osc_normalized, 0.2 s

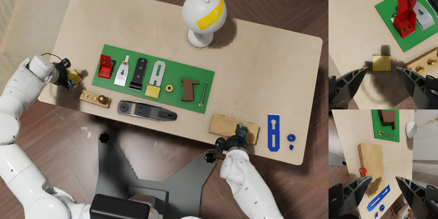R 399 -329 112, 66 -4 -75, 74 -14 66, 67. L 497 407 45, 22 -15 -96, -57 -82 0, 69. Camera 163 -93 1413, 20 5 -98, 20 -98 -1

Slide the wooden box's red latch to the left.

[-0.008, -0.025, -0.030, -0.075, 0.016, 0.063, -0.59, 0.000, 0.000, 0.000, 0.000, 0.000, 0.000, -0.65]
